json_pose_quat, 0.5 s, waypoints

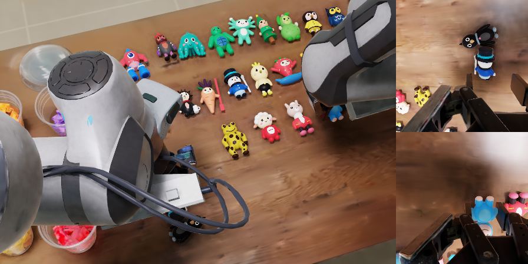R 400 -341 37, 1 2 -100, -6 100 2, 38. L 312 3 92, -1 -20 -98, 6 98 -20, 53. Camera -20 44 864, 47 -14 -87, -28 -96 0
{"right": {"position": [0.400, -0.341, 0.037], "rotation": [0.006, -0.032, 0.999, 0.010], "gripper": 0.038}, "left": {"position": [0.312, 0.003, 0.092], "rotation": [0.003, -0.029, -0.995, 0.099], "gripper": 0.053}}

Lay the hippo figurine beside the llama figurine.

{"right": {"position": [0.407, -0.343, 0.026], "rotation": [-0.008, -0.030, 1.000, 0.005], "gripper": 0.000}, "left": {"position": [0.309, 0.005, 0.091], "rotation": [0.003, -0.026, -0.995, 0.093]}}
